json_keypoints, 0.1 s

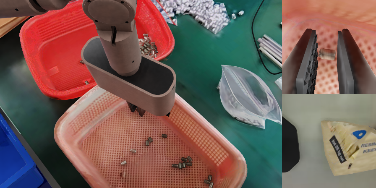R 421 -421 121, -2 -1 -100, -3 -100 1, 82. L 483 72 21, 15 5 -99, 34 -94 1, 12. Camera 293 -164 599, 32 38 -87, 77 -64 -1
{"right": {"points": [423.7, -419.7, 241.4, 422.6, -369.9, 121.0, 420.0, -471.4, 121.8]}, "left": {"points": [465.1, 66.8, 139.2, 488.8, 57.6, 20.9, 478.1, 87.3, 20.7]}}

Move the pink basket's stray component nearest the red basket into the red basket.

{"right": {"points": [423.4, -419.7, 241.3, 422.6, -369.8, 120.9, 419.9, -471.3, 121.7]}, "left": {"points": [465.2, 66.6, 139.2, 487.3, 61.8, 20.9, 479.6, 83.0, 20.7]}}
